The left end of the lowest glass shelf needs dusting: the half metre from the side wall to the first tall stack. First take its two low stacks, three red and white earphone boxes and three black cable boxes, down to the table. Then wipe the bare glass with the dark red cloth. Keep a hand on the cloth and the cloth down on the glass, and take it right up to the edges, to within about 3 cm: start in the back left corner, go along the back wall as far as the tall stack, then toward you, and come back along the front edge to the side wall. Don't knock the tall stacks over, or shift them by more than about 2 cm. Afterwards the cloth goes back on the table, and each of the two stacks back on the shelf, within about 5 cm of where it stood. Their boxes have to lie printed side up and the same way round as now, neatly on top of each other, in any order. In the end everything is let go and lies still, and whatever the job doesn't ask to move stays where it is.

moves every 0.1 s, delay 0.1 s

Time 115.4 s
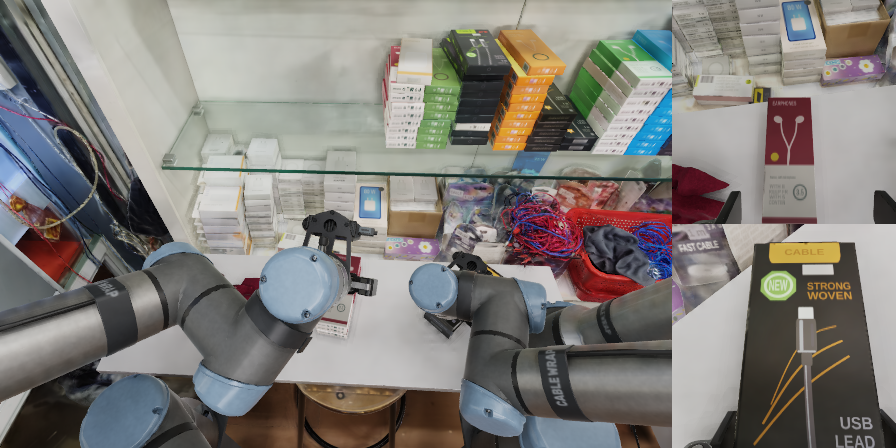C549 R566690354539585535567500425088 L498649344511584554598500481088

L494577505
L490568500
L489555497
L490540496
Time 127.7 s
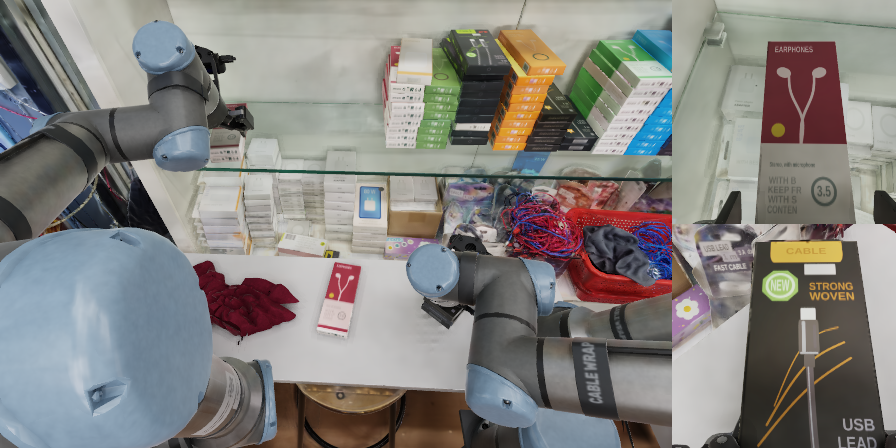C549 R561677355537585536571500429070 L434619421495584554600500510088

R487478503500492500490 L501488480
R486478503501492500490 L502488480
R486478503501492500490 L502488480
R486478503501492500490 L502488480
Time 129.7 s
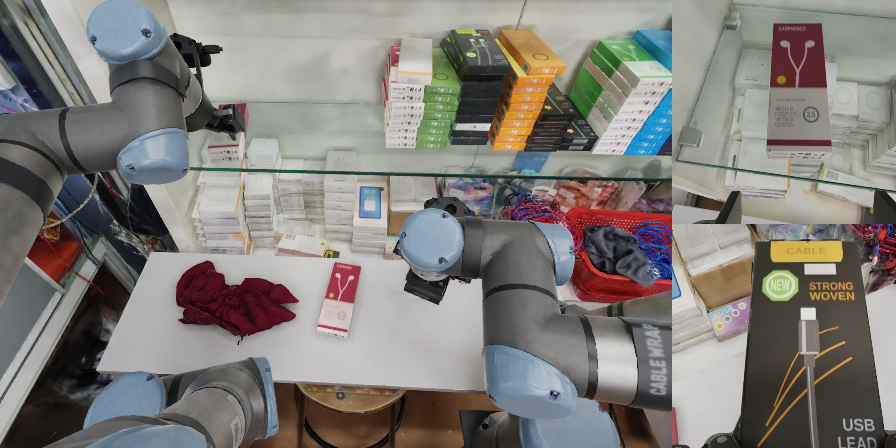C549 R545652357524585546589500454070 L436606399495584554600500510088

R486478503500492500490 L501494490
R486478503500492500490 L501494491
R486478503500492500490 L500494491
R486478502501492500490 L500494491
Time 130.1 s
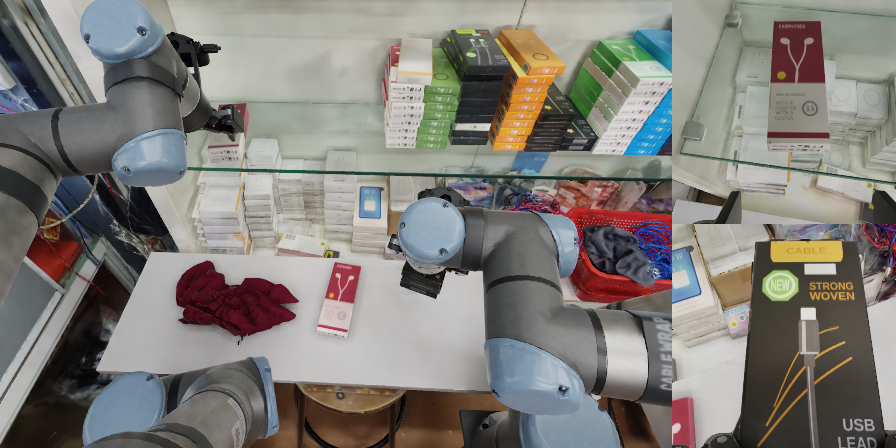C549 R542647357521585547591500459070 L437604397495584554600500510088

R489483502501494500490 L500495493
R489483502501494500490 L500496495
R489483502500494500490 L500497497
R488482503500494500490 L500498499
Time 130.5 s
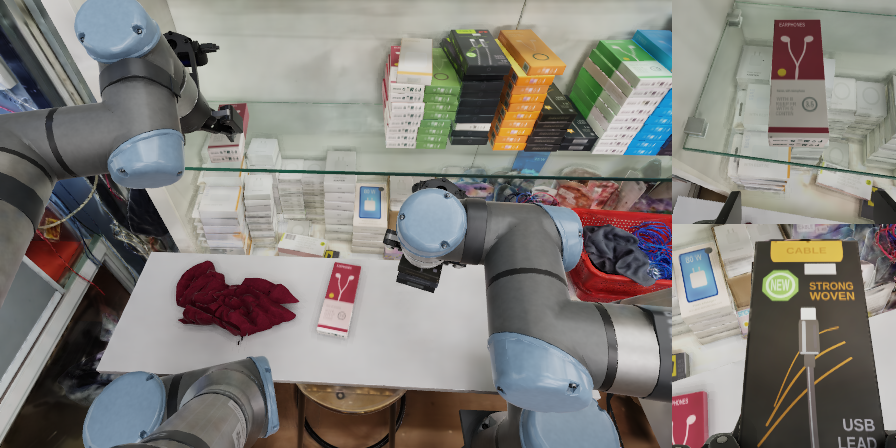C549 R539643358519585549593500464070 L437604395495584554600500510088

R487480503500493500490
R486479503500493500490
R486479503500492500490
R486479503500492500490
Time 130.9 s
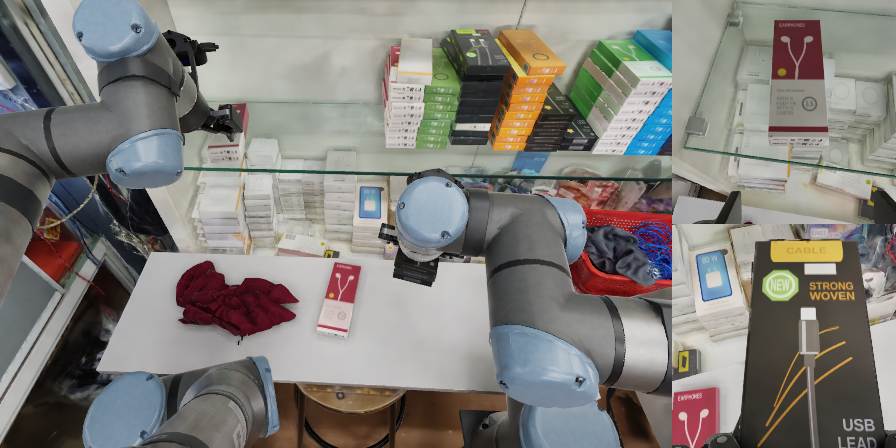C549 R536638358516585549595500469070 L437603395495584554600500509088

R486479503500492500490
R489483503500494500490
R489484505501494500490
R489484507501495500490
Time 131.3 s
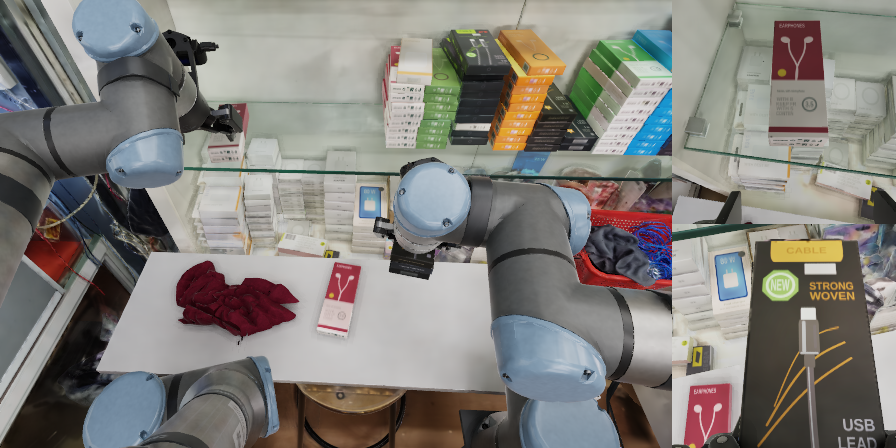C549 R533634359513586550597500475070 L437603395495584554600500509088

R488482508501494500490
R487481510500494500490
R487480510500494500490
R486480511500494500490
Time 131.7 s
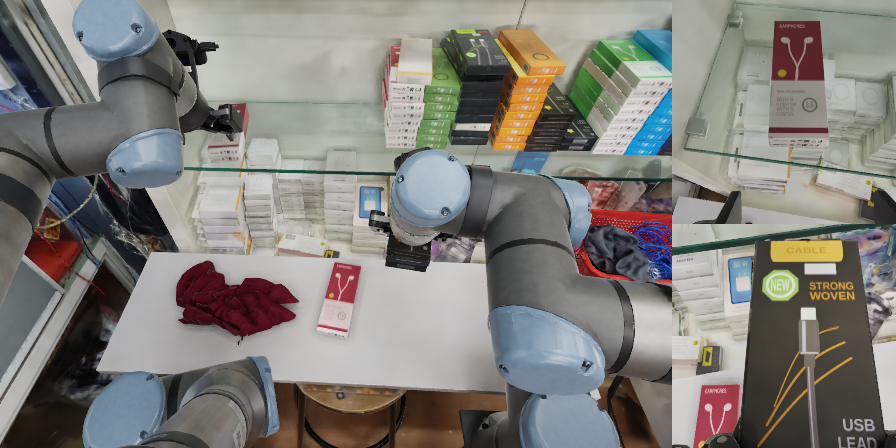C549 R530630360511585551598500479070 L437603395495584554600500509088

R486480510500494500490
R486481510500494500490
R487481512500494500490
R488482513500494500490
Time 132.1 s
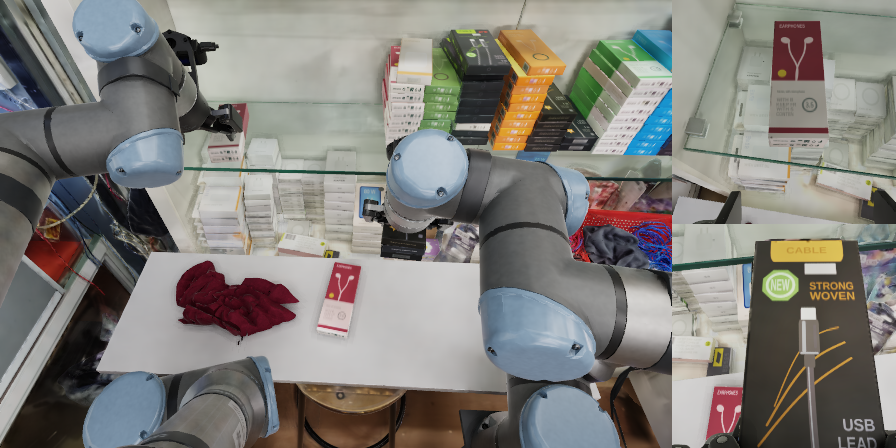C549 R527625363509585551599499485070 L437603395495584554600500509088

R488482514500494501490
R488483515500495501490
R489484514500495501490
R490485514501496500490
